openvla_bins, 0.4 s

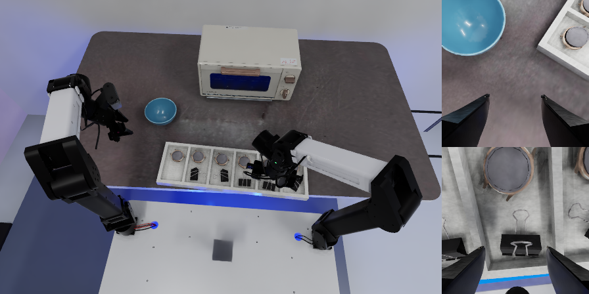R 160 114 871, -4 47 88, 97 24 -9, 58. L -303 -66 856, 41 25 88, 44 79 -43, 49. Camera 857, 2 -49 -87

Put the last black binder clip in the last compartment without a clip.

129 117 108 127 128 128 170 128 128 128 128 128 128 145
